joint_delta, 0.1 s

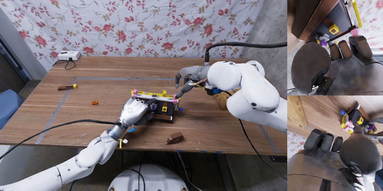R joints -38 -57 -39 -143 -43 -52 53, 480 -121 173, 2 17 -98, -99 17 1, 52, tips -46 -130 238, -45 -194 239, -13 -138 139, 5 -143 129, 24 -149 124. L joints 54 42 53 -96 70 14 48, 460 -11 91, 66 -51 -55, 58 -11 80, 42, tips -60 142 226, -58 193 226, -25 148 130, -6 153 123, 13 163 111. Camera 39 18 617, 69 2 -73, 1 -100 -1

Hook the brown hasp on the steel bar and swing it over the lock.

R500500500500500500500503t500500500i500501500m500500500r500500500l500500500 L535552482429493513491503t500500500i500500500
